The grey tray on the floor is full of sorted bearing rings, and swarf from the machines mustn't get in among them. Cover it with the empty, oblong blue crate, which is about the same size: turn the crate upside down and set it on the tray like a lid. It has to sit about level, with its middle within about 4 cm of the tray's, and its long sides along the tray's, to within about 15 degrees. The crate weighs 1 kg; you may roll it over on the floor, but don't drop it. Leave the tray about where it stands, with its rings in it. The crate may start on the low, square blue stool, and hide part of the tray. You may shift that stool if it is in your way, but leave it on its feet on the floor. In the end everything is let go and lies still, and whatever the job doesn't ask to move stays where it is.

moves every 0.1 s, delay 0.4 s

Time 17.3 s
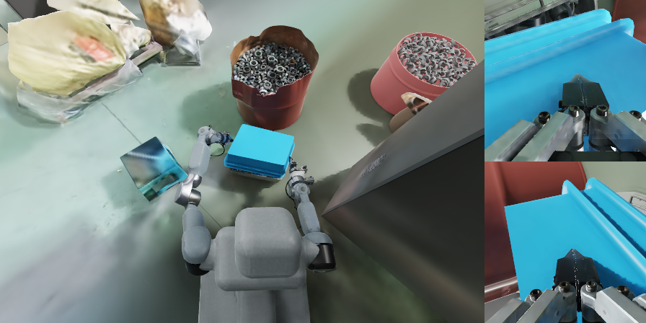C567 R579824397495543590500590457000e597790239 L488825426548581533535447577000e438761312

R466504502503493501500 L540499500504507494500
R465500502503492502500 L538495499503506493500
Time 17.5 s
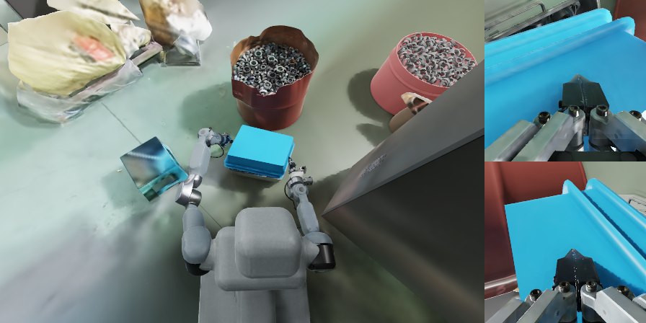C567 R579827398495542591504591459000e598790240 L488829426549581534537446575000e438761312

R466499502502493503500 L538493499502505494500
R470499500502493504500 L534492499502505494500
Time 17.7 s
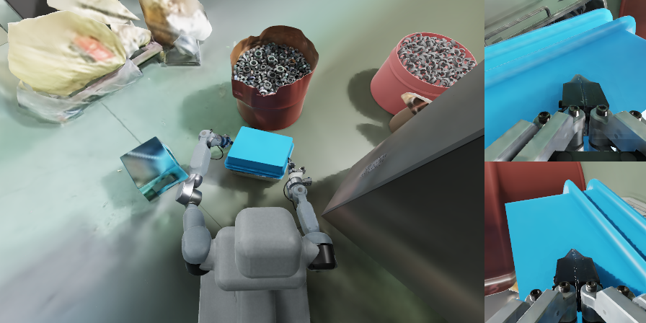C567 R579831398496541591507591459000e599790241 L488834427549581534539445574000e438760313

R473498499502493504500 L529494497502505494500
R472495499502493503500 L529493497502505494500e501498502
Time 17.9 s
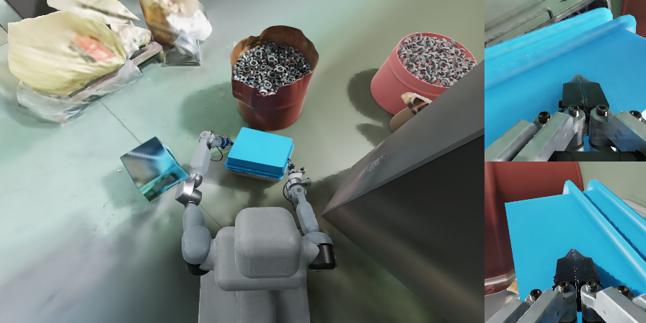C567 R579833398496541591509591460000e599790241 L488837427549580534540445573000e438760313

R472492500502494503500 L529493497502504495500e501498502
R472492501502494503500 L529493496501504496500
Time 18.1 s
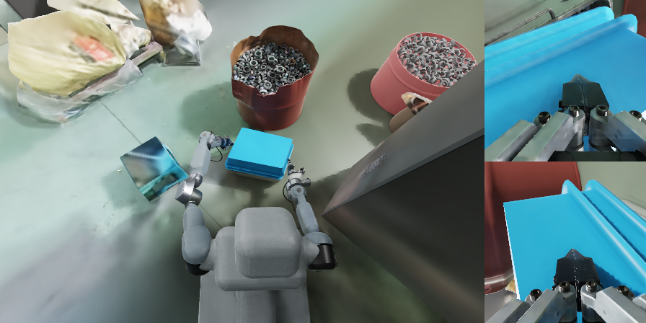C567 R579835398496541591509591459000e599790241 L488837427550580534539444573000e439760313

R472492501502494503500 L529493497501504496500
R472492500502494503500 L529493497501504496500
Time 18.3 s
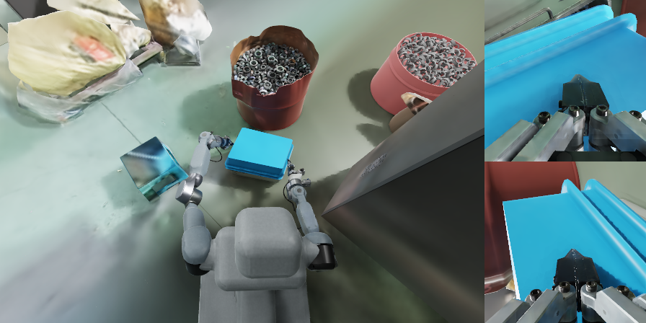C567 R580836398495541591508591460000e599790241 L489837427551579534539443573000e438760314

R472492500502494503500 L529493497501504496500
R472492500502494503500 L529493496501504496500
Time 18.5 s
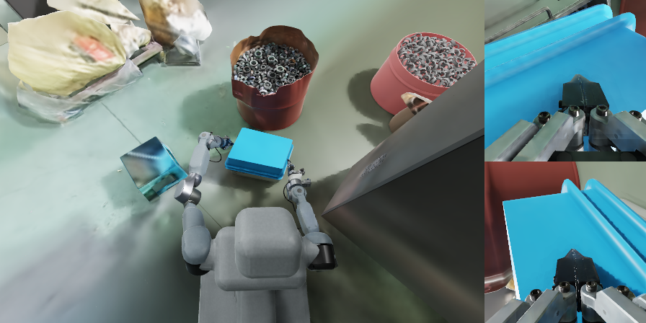C567 R580836398495541591508591460000e599790241 L489837427551579534539443572000e437759314

R472492501502494503500 L529493496501504496500
R479494500502494503500 L520495497501504496500
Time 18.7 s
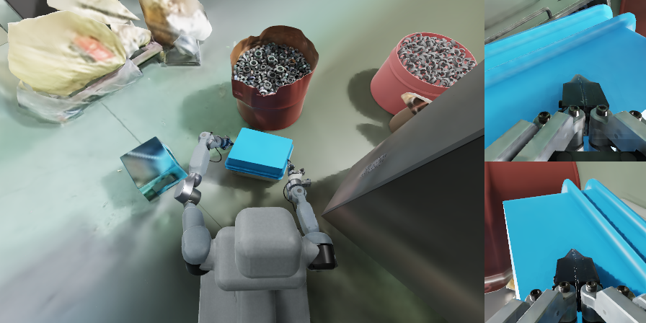C567 R579836398495541591508591460000e599790241 L489837427551579534539443572000e437759314

R486496500502494503500 L512498498501504496500
R492497499501495502500 L505499499501504496500
R497497499501496501500 L500500500500503497500
R504497497501497501500 L492500502
R512497495 L484500504
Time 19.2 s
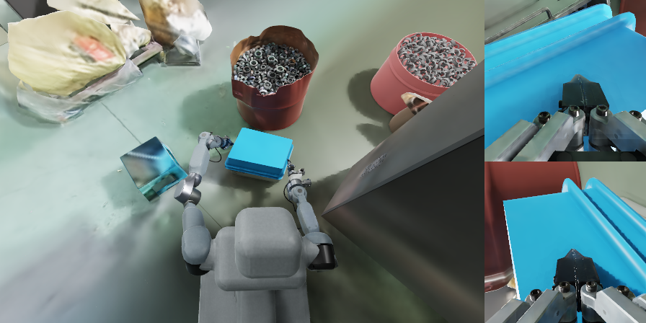C567 R579836398493540591508592461000e600789241 L489837427552578534539442572000e437759314

R523494490500500500540 L474494507500499500540
R529491487500500499540 L469489508500499501540
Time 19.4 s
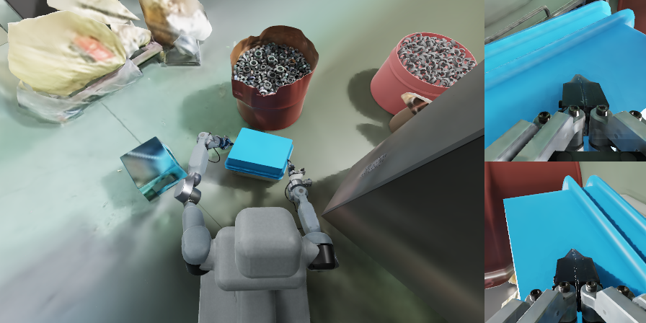C567 R579836398491540591508592461000e600789241 L488837427554577534540441570000e438758314

R519493491500500499540 L478490507500499501540
R517487492500500500540 L479485506500499501540
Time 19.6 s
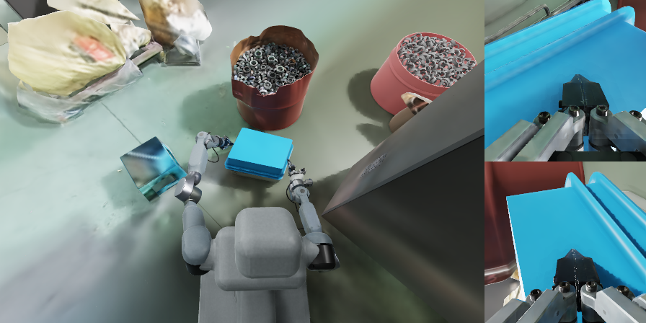C567 R580835397488538592508592462000e602788240 L487837427557576532540441570000e438756316

R518478490500499500540 L479478505500500500540
R521475491500500499540 L476474506501500501540
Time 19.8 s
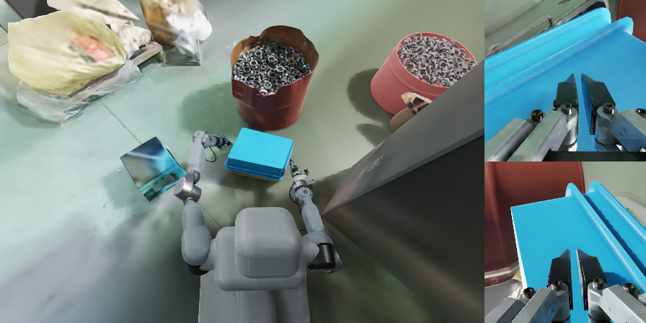C567 R584834395488538592508592462017e604787238 L483836428557576532540441570016e438754317

R515476493500500499536 L481476504501501502536
R506486495500499500523 L493486502500501500523
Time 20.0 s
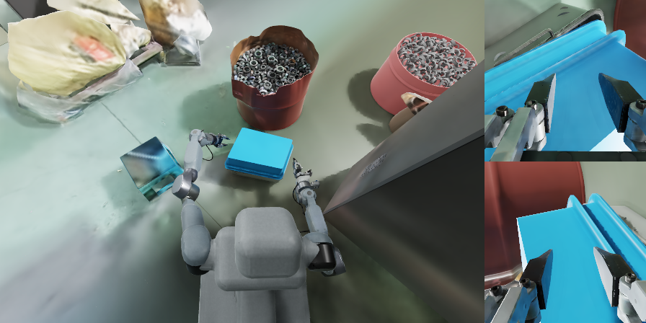C567 R588832394488538592508592462045e607786236 L479834429556576532540441570044e436752318

R502495498500499500511 L498494502500500500512
Re497502499 L498500500
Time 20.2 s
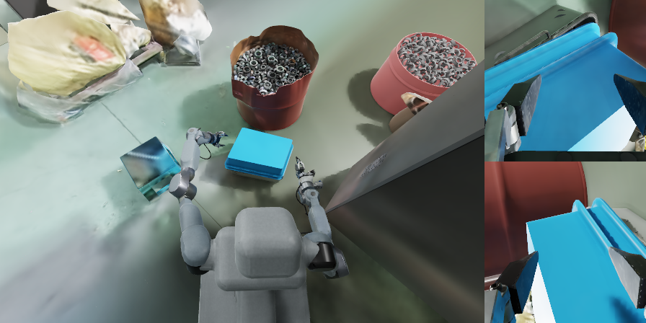C567 R592828392488538592508592462072e609784234 L474829430556576533539441571072e432749318

hold
hold
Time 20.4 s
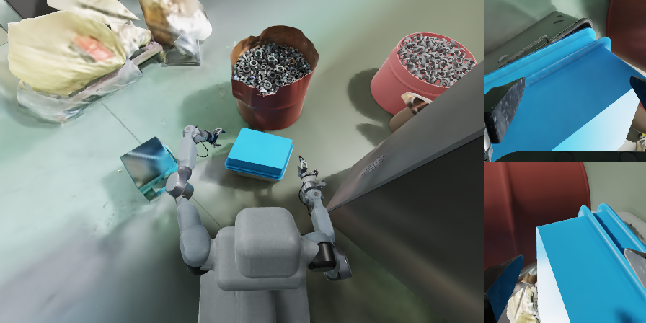C567 R594823391488538592508592462095e611783232 L472825431556576533539441570094e430747318

hold
hold
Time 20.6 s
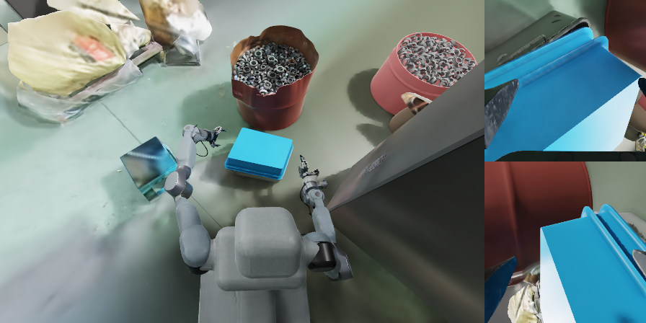C567 R595823391488538592508592463101e611782232 L472825431556576533540441570101e429745319

hold
hold
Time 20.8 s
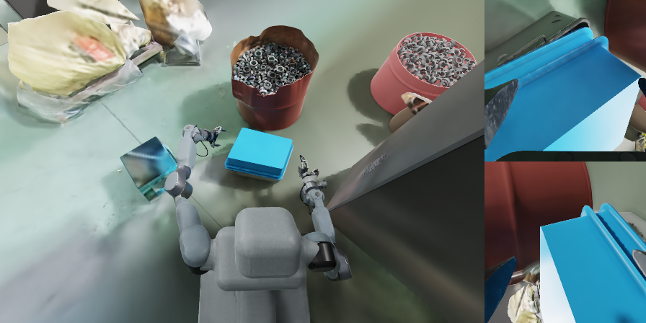C567 R594823391488538592508592463101e611783232 L472825431556576533540441570101e429745319

hold
hold
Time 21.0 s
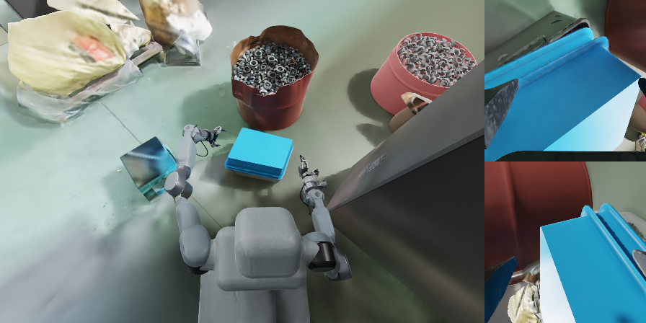C567 R594823390488538592508592462101e611783232 L471825431556576533540441570101e429745319

hold
hold
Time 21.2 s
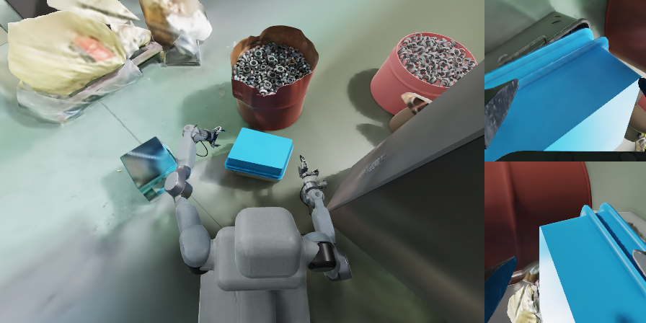C567 R594823390488538592508592462101e611783232 L471825431556576533540441570101e429745319

hold
hold
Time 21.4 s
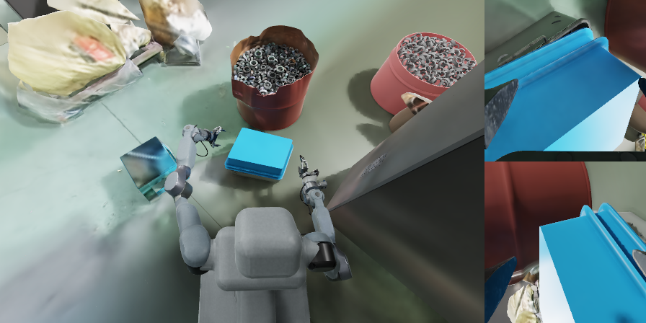C567 R594823390488538591508592462101e611783232 L471825431556576533540441570101e429745319

hold
hold
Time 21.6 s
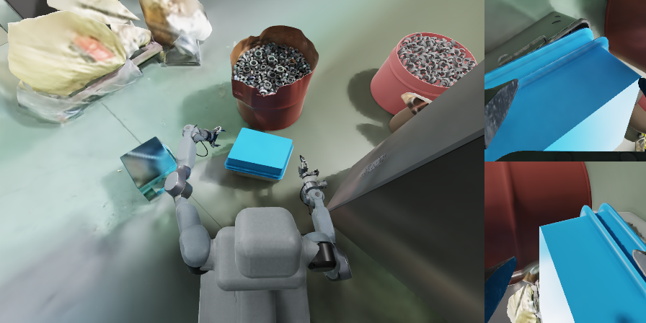C567 R594823390488538591508592462101e611783232 L471825431556576533540441570101e429745319

hold
hold
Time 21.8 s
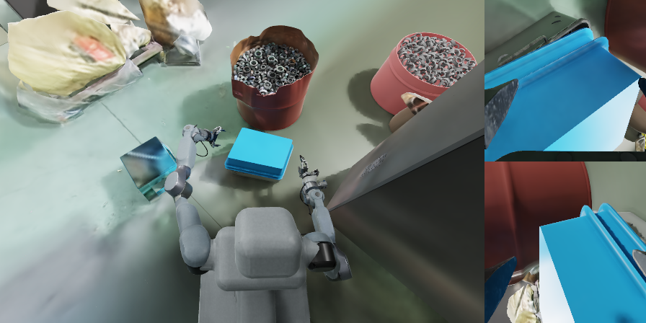C567 R594823390488538591508592462101e611783232 L471825431556576533540441570101e429745319

hold
hold
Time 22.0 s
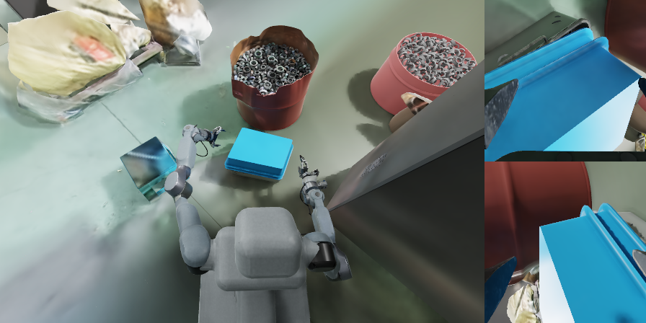C567 R595823390488538591508592462101e611783232 L471825431556576533540441570101e429745319

done
